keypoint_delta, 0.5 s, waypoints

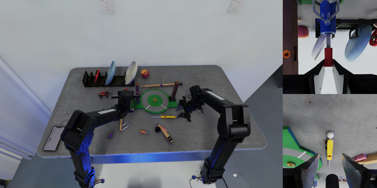R 242 774 469, -48 88 4, -2 3 -100, 42. L -92 686 589, -5 34 94, -100 0 -5, 14. Camera 832, 1 78 63, 100 -1 0

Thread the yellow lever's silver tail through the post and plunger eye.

R491514502501502485501500510 L500500500514501501486501499
